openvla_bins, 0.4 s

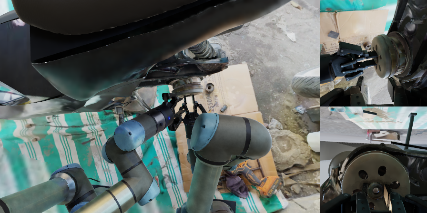R 125 -36 929, -15 -98 12, -99 14 -3, 31. L 78 -4 810, 54 -29 79, -19 -96 -22, 44. Camera 1219, 0 -21 -98

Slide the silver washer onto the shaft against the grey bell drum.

127 123 129 128 128 128 0 128 128 128 128 128 128 128
